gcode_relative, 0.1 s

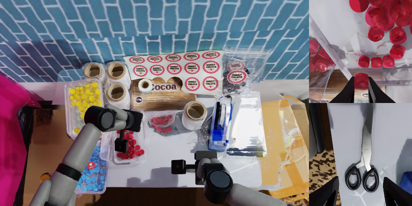R 375 -126 76, 0 0 -100, 100 -1 0, 53. L 558 112 68, 28 -21 -94, 25 96 -14, 16. Camera 280 5 978, 35 4 -93, 0 -100 -4

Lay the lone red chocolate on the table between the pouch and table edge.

T1 G91 G1 X0.0 Y0.0 Z0.0 A0.0 B0.0 C0.0 S54.0
T2 G91 G1 X-8.7 Y-5.4 Z0.2 A0.1 B-0.2 C1.1 S10.7
